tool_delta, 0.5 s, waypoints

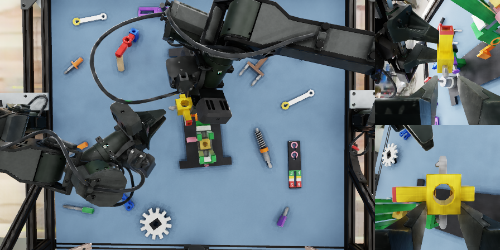R -4 537 36, -34 75 -56, -23 51 83, 31. L -76 518 7, 73 43 54, -9 84 -54, 21. Camera 697, -3 100 -2, 100 3 0

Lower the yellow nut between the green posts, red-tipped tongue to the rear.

R500500500500500500469 L500500530500500500499
